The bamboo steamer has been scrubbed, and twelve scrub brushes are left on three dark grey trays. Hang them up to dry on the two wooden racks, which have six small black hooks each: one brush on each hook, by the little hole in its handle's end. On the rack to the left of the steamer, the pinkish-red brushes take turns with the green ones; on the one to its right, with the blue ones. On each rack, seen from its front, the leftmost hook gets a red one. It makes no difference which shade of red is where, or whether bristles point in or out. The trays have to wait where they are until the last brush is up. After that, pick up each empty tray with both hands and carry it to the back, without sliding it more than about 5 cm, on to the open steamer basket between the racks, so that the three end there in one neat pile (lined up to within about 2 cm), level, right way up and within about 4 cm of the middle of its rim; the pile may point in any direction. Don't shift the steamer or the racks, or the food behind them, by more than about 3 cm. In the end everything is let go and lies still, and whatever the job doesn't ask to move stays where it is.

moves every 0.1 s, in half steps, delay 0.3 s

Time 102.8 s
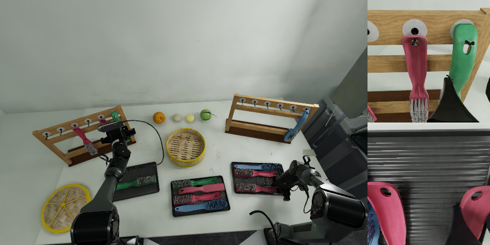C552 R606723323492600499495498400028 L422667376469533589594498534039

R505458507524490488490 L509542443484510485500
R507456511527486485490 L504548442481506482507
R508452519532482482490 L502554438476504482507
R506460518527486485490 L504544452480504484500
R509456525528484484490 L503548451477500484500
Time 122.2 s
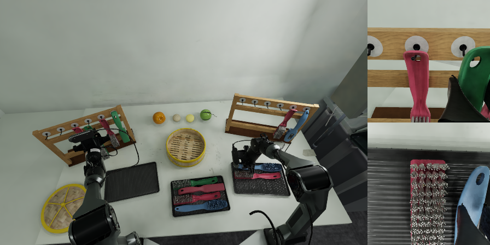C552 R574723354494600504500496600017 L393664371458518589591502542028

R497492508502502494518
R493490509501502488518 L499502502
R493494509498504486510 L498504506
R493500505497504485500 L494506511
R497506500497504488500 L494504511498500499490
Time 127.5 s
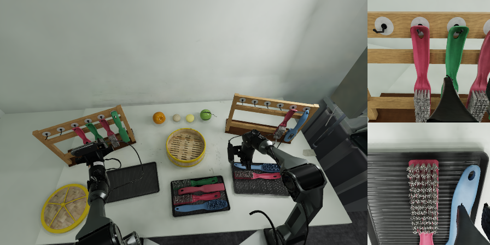C552 R573717355508600499505500600018 L398667358458516589590503543039

L500502497
hold
hold
hold
hold
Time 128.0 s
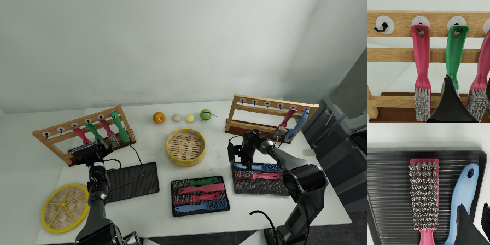C552 R573716354508600500505500600018 L399667358457517589590503543039

R499506502503502500500
R498510503504504501500
R496516505506504502500
R495520503509504502500
R496522502509506502500
R498524503509506502500
R499520502506506502500
R499520502
R500520500500502500500
R502520501
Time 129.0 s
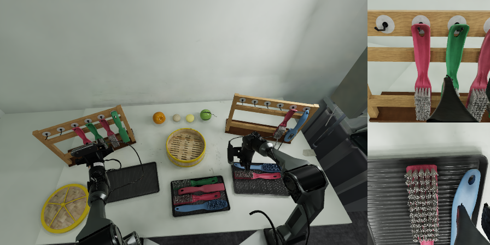C552 R572719355506600504508496600018 L399667358457517589590503543039

R503518500
R503518500
R503514500
R502514497
R502514497
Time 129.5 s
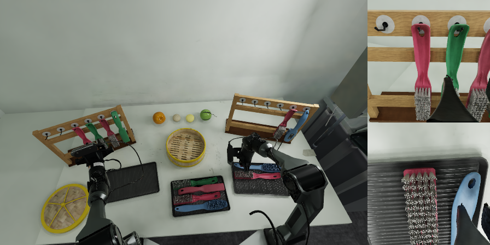C552 R572720355506600505508495600018 L399667358457517589590503543039

R504514498
R503512500
R501508498
hold
hold
hold
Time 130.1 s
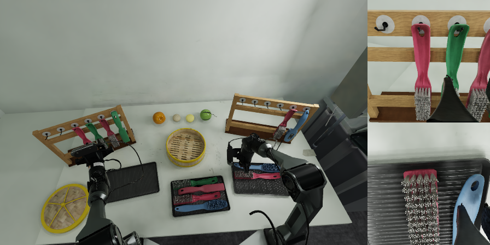C552 R572722355506600504509496600018 L399667358457517589590503543039

hold
R505500504497500498520
R511500506497498498520
R509504505495498496510
R508506503
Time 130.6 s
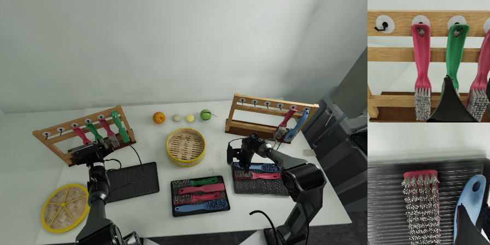C552 R572722355506600504509496600028 L399667358457517589590503543039

R504504501
R504500501
R504496501
R503496502
R503502502497498500500
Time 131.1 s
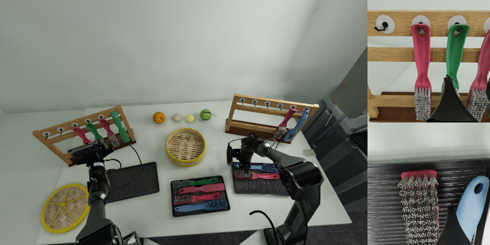C552 R573724355507600502509497600038 L399667358457517589590503543039

R504508501496498499500
R502510501
R500512500494500498500
R499512502494500498500
R499510502
hold
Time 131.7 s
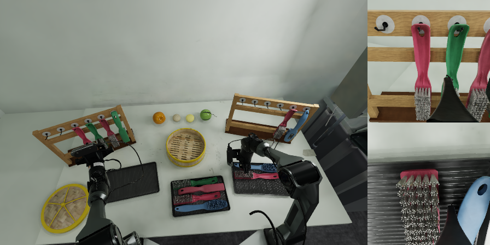C552 R573726355507600500508499600038 L399667358457517589590503543039

hold
R500504500497500500474
R500504500497500500474
R500500500500500500484
R500500500500500500485
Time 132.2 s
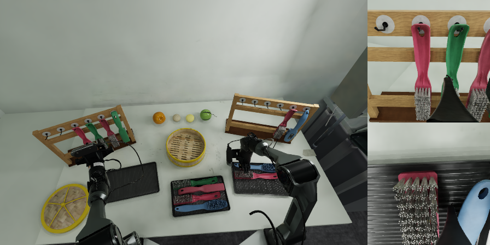C552 R573727356508600499508500600028 L399667358457517589590503543039

R500500500500500500485
hold
R500492500 L525504497486506502500
R500482500 L550508491474512505500
R500464500 L573512488467520507500
R500448500 L584512490467524507500
R499448502 L567510492476518504500
R505432507512502504490 L562510492481518505477
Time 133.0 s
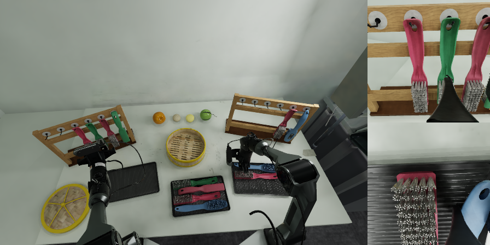C552 R573726355508600498509502600028 L405668356462526589592509537039

R513418510521504506490 L561508494482520506477
R519404515527508508490 L566508493482520504490
R517428508518506506490 L548506497488514503500
R519438508518512509490 L555508495485518503500
R523440510523518513490 L570510491482524506500
